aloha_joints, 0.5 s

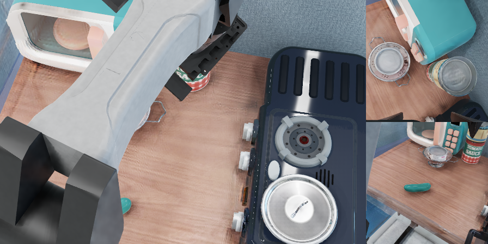R joints -15 112 108 -70 -21 -76, 416 -90 147, 35 29 -89, 86 -47 19, 74. Camera -11 -161 793, 47 10 -88, 21 -98 0
[-0.264, 1.951, 1.881, -1.217, -0.372, -1.320, 0.99]

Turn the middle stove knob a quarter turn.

[-0.268, 2.035, 1.893, -1.395, -0.067, -1.675, 0.47]
